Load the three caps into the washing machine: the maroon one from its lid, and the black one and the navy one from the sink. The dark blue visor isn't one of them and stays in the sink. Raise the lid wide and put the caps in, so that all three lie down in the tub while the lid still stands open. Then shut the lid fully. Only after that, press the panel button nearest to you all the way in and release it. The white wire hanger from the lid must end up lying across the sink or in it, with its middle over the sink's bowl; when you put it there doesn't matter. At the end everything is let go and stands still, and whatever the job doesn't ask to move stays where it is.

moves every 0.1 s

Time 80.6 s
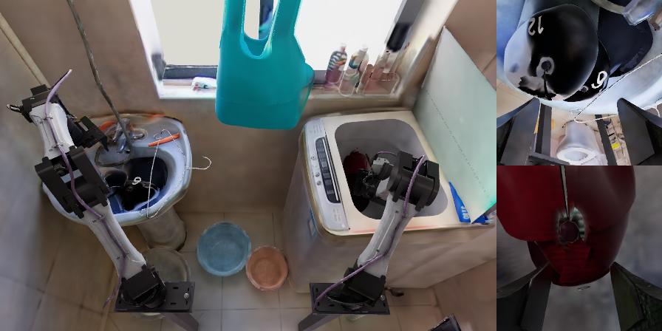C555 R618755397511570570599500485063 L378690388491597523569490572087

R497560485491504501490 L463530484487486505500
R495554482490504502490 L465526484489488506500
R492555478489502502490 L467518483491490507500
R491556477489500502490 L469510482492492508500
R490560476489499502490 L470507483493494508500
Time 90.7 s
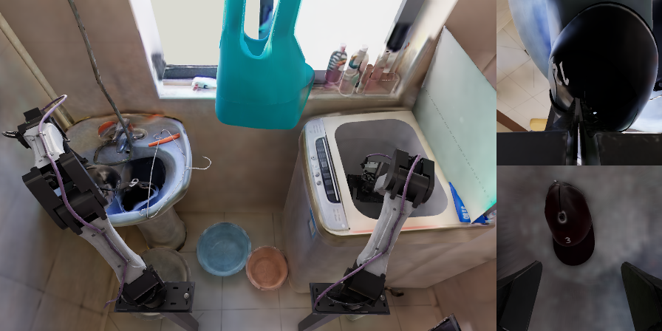C555 R615760393504583556600499494087 L373695369475596513558504581000

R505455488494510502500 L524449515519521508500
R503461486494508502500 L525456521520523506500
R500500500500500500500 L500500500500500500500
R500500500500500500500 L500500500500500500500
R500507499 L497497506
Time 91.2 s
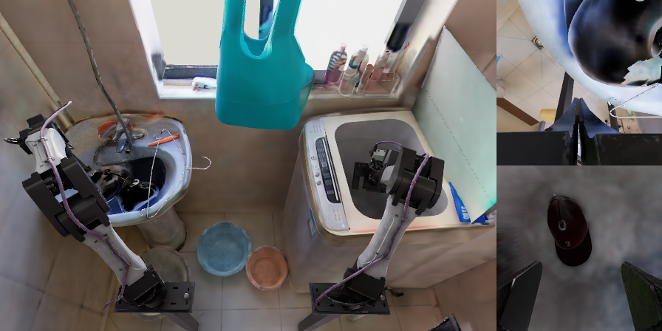C555 R617747396507581558599499490087 L378696361480598507562507578000

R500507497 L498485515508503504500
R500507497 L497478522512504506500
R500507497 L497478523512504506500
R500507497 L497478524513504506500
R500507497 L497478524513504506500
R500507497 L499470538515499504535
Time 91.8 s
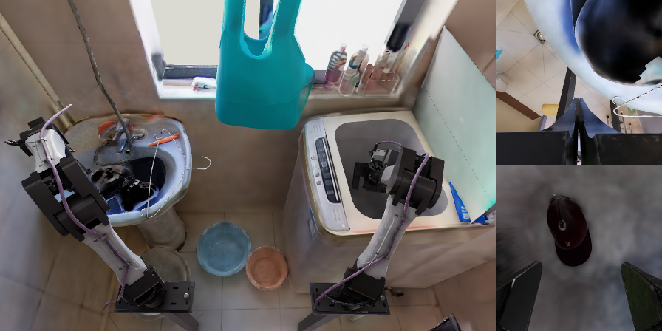C555 R617747396507581558599499490087 L378697360481598505562508578005

R500507497 L500462551517494502535
R500507497 L502461560517491501540
R500507497 L509476558512489497530
R500506497 L514498538504491493523
R500504498 L515508532501491492520
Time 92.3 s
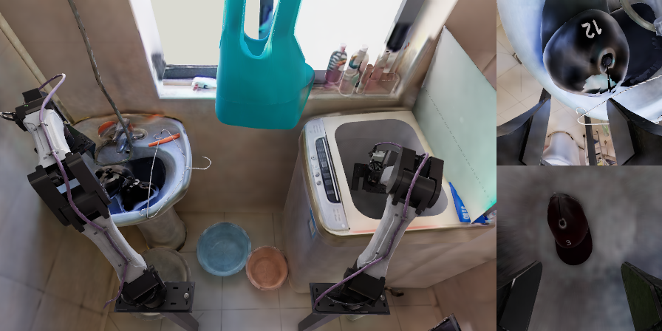C555 R617748395506582557599499490087 L376684378474595518553498585065

L514507529500491494512
L511502533502492496508
L511502531502493497513
L510504525501494497512
L508506520500495497507
